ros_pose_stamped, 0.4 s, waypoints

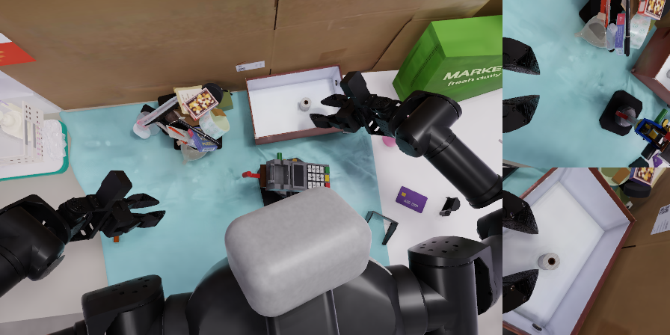R 447 -187 97, 41 47 -78, 67 -73 -9, 49. L 213 273 177, 9 -54 -84, -84 -50 23, 27. Camera 139 44 1116, 16 -2 -99, -12 -99 0
right_pose: {position: {x: 0.4474, y: -0.1866, z: 0.0965}, orientation: {x: -0.884, y: -0.329, z: -0.293, w: 0.159}}
right_gripper: {position: 0.0487}
left_pose: {position: {x: 0.2127, y: 0.2731, z: 0.1771}, orientation: {x: 0.848, y: -0.448, z: 0.173, w: 0.225}}
left_gripper: {position: 0.0269}

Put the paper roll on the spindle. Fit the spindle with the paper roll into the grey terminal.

right_pose: {position: {x: 0.4732, y: -0.1816, z: 0.0736}, orientation: {x: -0.899, y: -0.353, z: -0.242, w: 0.095}}
right_gripper: {position: 0.0483}
left_pose: {position: {x: 0.1790, y: 0.3520, z: 0.1279}, orientation: {x: 0.939, y: -0.276, z: 0.157, w: 0.133}}
left_gripper: {position: 0.0282}
